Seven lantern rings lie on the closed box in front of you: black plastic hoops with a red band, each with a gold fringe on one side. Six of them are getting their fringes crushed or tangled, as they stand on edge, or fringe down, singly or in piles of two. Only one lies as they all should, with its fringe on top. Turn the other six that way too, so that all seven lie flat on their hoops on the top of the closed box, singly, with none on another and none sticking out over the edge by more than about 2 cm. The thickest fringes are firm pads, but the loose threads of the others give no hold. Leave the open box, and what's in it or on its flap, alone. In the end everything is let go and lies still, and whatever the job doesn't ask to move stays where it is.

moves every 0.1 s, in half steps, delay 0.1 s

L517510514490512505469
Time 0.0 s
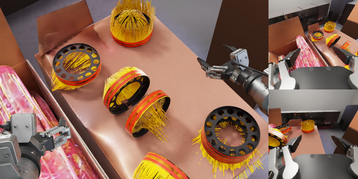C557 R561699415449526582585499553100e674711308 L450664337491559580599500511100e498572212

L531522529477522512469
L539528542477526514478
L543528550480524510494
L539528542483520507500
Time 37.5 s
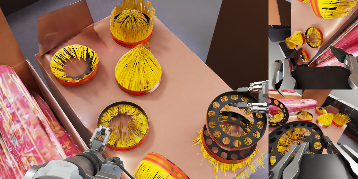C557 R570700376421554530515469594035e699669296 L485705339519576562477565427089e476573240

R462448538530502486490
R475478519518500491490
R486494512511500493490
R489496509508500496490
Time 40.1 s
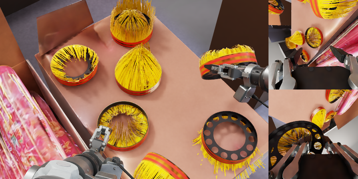C557 R555694397441552562420451465035e687640335 L485705339519576562477565427089e476573240

R468536548516510484490
R467542550518512483490e395430592
R471542545516512482490e391444583
R473546544515512480490
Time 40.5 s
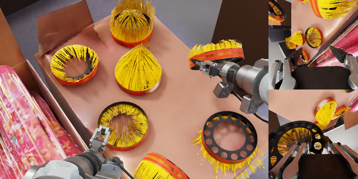C557 R549700407453549573412465467035e667628353 L485705339519576562477565427089e476573240

R470548547514512482490
R468548542514510483490
R473552539514512482490
R474560536515514480490e387542552
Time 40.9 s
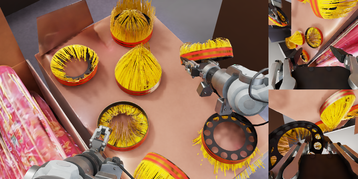C557 R543709416466546582406480472034e644625366 L485705339519576562477565427089e476573240

R473558531514512482490e402558544
R476558522515516480490
R478552516519520475490
R481542507511510485490
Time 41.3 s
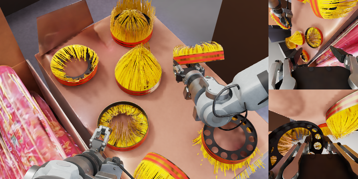C557 R538720421483539590402498483034e624633373 L485705339519576562477565427089e476573240

R491532503e483544507
R503518503500502500536e515542507
R501514498498502499536
R499504497498500499530
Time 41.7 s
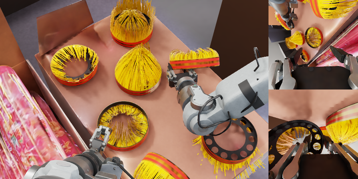C557 R537724422485538591401500484058e616638375 L485705339519576562477565427089e476573240

R500502494500500500511e514522502
R505504478492500499500e523520501
R508510463484500499500
R505510447478500497500
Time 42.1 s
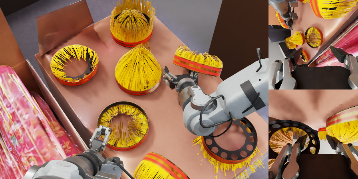C557 R538725418486543589401501484069e619640375 L485705339519576562477565427089e476573240

R506518437472498495500
R505522432472498497500
R509526433473500498500
R503520453482500498500e499484497
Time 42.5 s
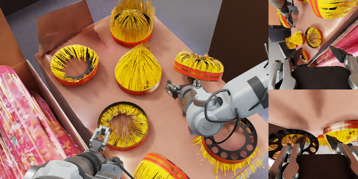C557 R540730405488561579401501484069e622639375 L485705339519576562477565427089e476573240

R505524453480498498500e497480497
R507528446474498496500
R511528447472500495500
R504522455474500496500e507486498
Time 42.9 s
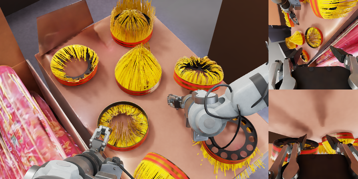C557 R542736395490574567401501484069e623637374 L485705339519576562477565427089e476573240

R504514461476500496500e504474495
R503500472480498496500
R507498466482500498500
R505496459484500499500
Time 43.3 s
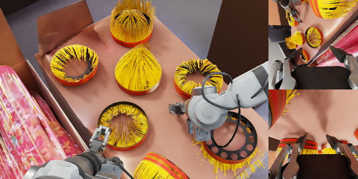C557 R543738386492584553401501484069e625633373 L485705339519576562477565427089e476573240

R504470461490500499500e495446490
R503442470e493420483
R502408475
R505400464
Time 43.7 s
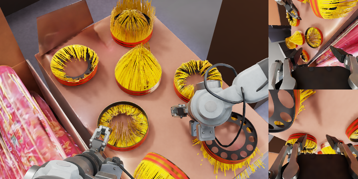C557 R545729379494587549401501485069e625624371 L485705339519576562477565427089e476573240

R497434478e505438477
R496476494e497460484
R506498502
R503502499
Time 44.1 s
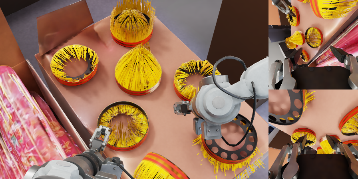C557 R545720376492586550401501484069e626616368 L485705339519576562477565427089e476573240

hold
hold
hold
R501500498488498511500
R503500497476498524500
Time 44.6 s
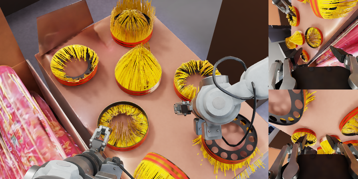C557 R544720376489588547402497483069e632618367 L485705339519576562477565427089e476573240

R509500497471500526500
R509500492469498526500e603526472
R509500492467500525500e592526469
R512498502470502522500
